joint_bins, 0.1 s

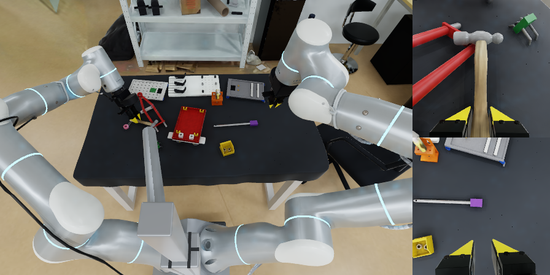R joints 72 2 -47 132 -48 21 36, 517 -329 252, 17 3 -99, 18 -98 0, 17. L joints 25 -40 -14 80 33 9 103, 601 313 22, -36 -39 -85, -90 39 20, 17. Camera -115 -42 965, 55 -1 -84, 1 -100 2

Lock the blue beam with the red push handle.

128 128 128 128 128 128 128 49 128 128 128 128 128 128 128 0
